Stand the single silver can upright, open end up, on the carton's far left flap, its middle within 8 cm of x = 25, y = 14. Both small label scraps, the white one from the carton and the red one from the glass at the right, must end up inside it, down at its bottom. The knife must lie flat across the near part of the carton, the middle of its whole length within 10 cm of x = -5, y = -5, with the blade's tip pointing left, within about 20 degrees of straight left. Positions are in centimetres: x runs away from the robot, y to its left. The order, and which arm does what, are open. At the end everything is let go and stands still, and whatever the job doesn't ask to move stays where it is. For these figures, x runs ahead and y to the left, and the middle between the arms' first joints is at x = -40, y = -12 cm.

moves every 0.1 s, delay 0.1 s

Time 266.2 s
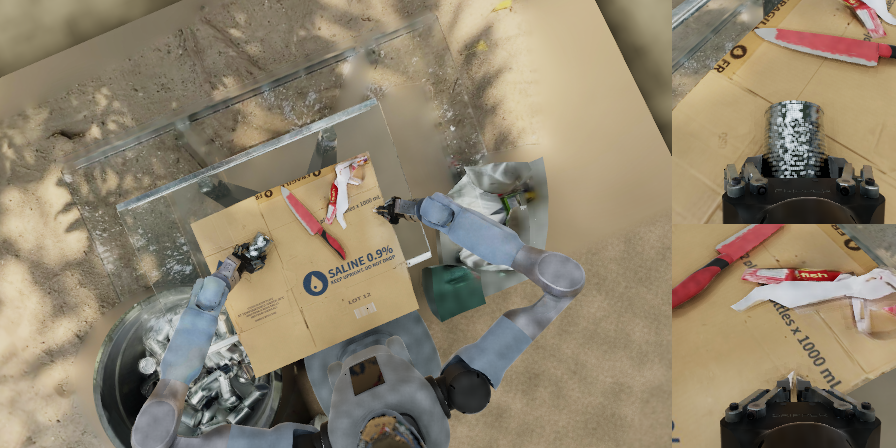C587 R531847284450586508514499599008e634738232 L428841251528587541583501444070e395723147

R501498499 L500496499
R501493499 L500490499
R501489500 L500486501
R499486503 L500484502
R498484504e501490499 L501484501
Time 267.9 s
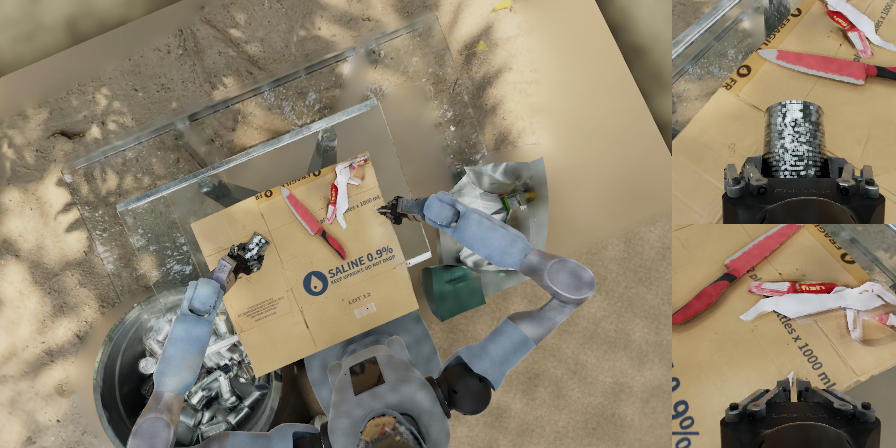C587 R532837283451587507514499599008e636732230 L429828250528587541583501443070e396716143

hold
hold
hold
hold
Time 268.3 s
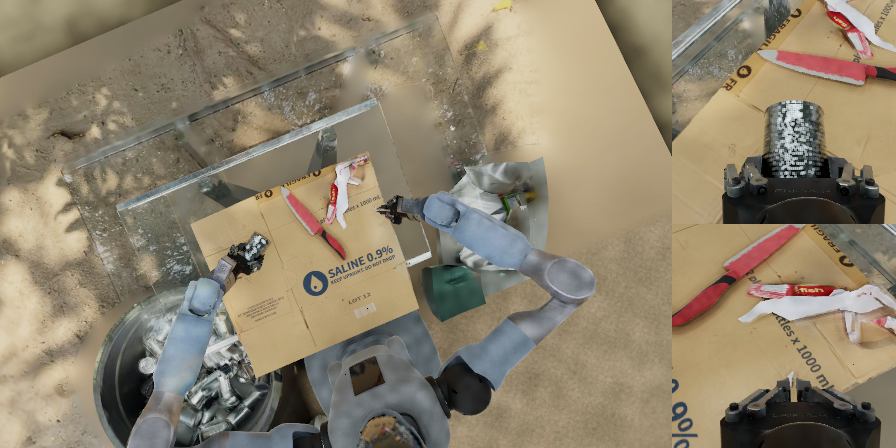C587 R532837283451587508514499599008e636732230 L429828250528587541583501443070e396716143

hold
R496498499 L503497501501506504490
R493495498 L507494503502513509490
R492493496 L511492505502516511490
R491492497 L512493504502516511490
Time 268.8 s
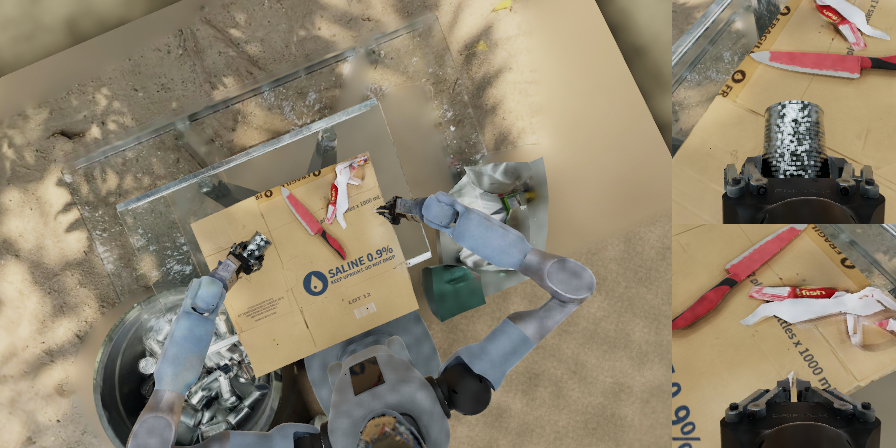C587 R531836283451587508514499599008e635732230 L430827251525588540575508434070e397713145

R491493497 L511494503502516510490
R491493497e494490504 L511495502502516510490
R491493497e494488504 L510495503502515511490e512482514
R492493497 L511496503502516511490e513482515
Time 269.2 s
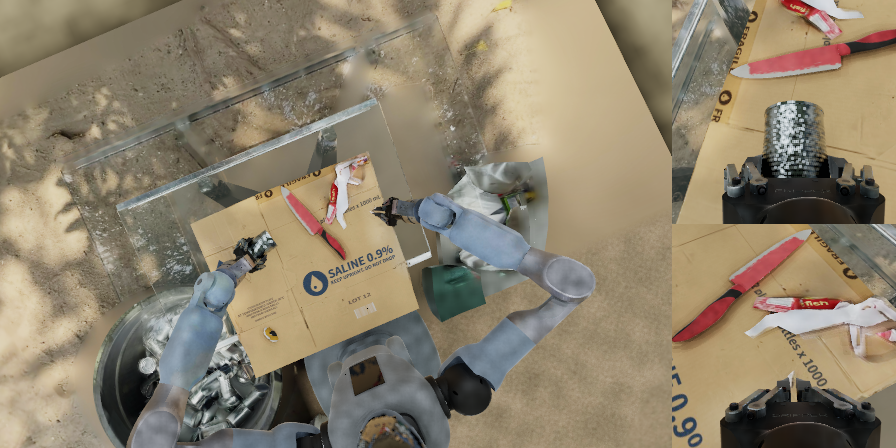C587 R527833281450587508514499599008e634730231 L433825253519591537556521420070e401708150

R492494496 L510496503502516511490
R492494496 L510497502502515510490
R491493496 L511498503502516510490
R491492497e493486504 L511498503502516511490
